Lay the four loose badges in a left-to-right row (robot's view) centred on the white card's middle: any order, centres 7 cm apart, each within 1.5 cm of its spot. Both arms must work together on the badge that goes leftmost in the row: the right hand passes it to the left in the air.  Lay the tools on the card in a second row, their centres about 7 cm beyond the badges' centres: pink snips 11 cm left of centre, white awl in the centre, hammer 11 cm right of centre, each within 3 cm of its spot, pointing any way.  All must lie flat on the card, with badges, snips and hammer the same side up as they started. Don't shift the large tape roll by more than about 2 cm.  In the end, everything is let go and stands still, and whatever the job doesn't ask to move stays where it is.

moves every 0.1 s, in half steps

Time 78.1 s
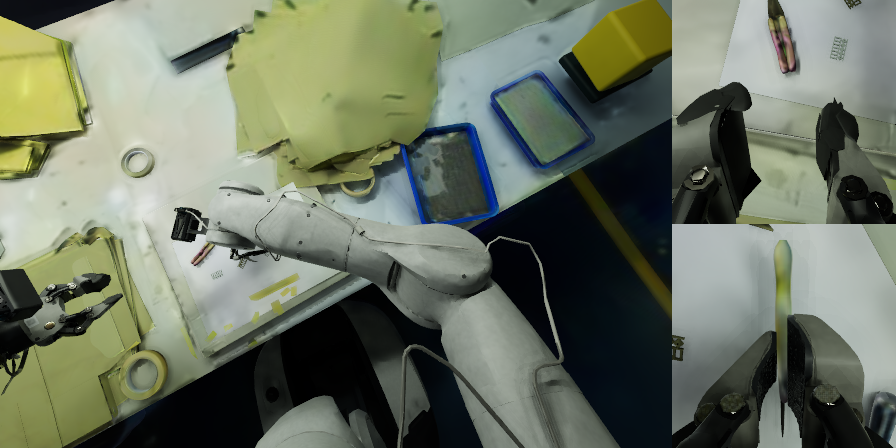C579 R438668276466594504512500599004e533590250 L394633244561559553565501424031e369570137

R502530504
R502514501
hold
hold
hold
hold
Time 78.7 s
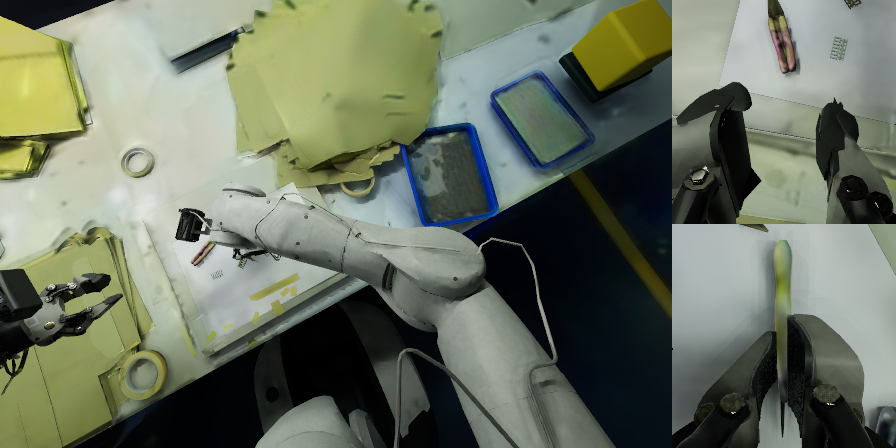C579 R439671276467594504513500599004e532591249 L394633244561559553565501424031e369570137

R502502501502500501540
R500502500502500501540
R503500500500502500540
R502500501500500500522
R500500500500500500509
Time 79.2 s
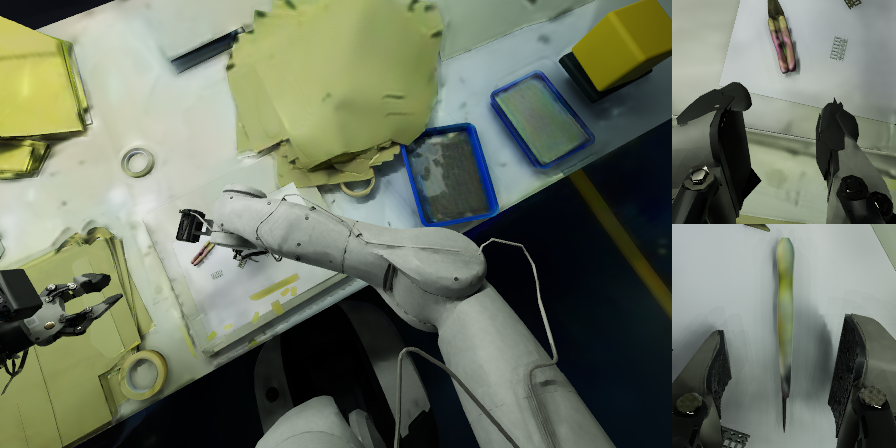C579 R439672276466594504513500599053e532591249 L394633244561559553565501424031e369570137

hold
hold
hold
hold
R500488500
R500476500
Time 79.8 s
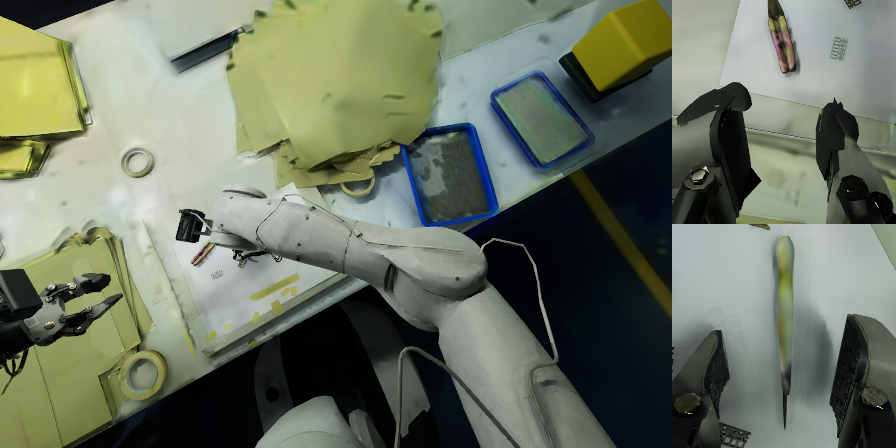C579 R439671276467594504513500599054e534591250 L394633244561559553565501424031e369570137

R499446502499498510500
R497422503500494518500
R506396505502492525500
R510382501502490531500
R538386502502490534500
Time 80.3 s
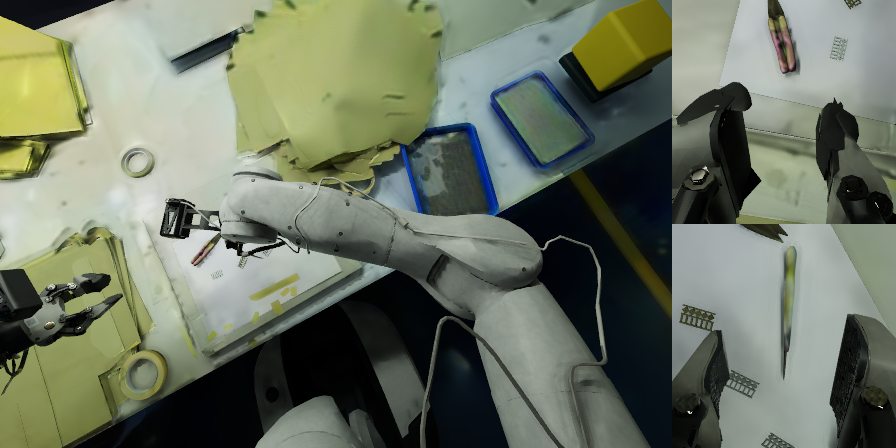C579 R440648276448585502506502600054e549588252 L394633244561559553565501424031e369570137

R565396499502490534500
R596428499501490533500e642492468
R609448497501490533500e647488451
R609470497500494527500
R596476497500494524500
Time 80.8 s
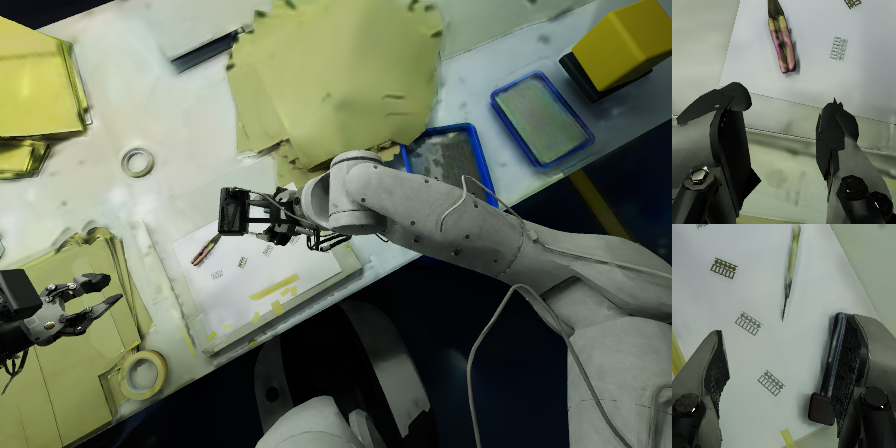C579 R462631275426567497497501600054e580583245 L394633244561559553565501424031e369570137

R576484495501496517500
R565490499499498510500
R541492496
R527496502
R510496498
